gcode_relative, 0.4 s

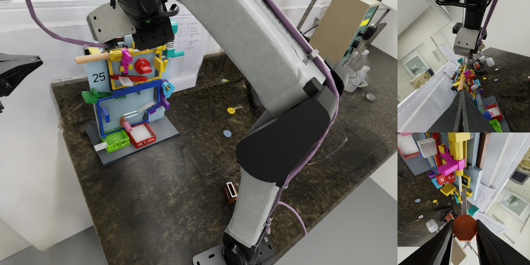R 392 -135 381, 66 -36 -66, 74 15 65, 30. L 363 76 344, 23 -96 14, -83 -27 -48, 0. Camera -34 6 597, 54 -41 -74, -41 -89 20

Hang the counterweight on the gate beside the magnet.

T1 G91 G1 X4.6 Y3.1 Z-0.2 A0.0 B0.0 C0.0 S0.0
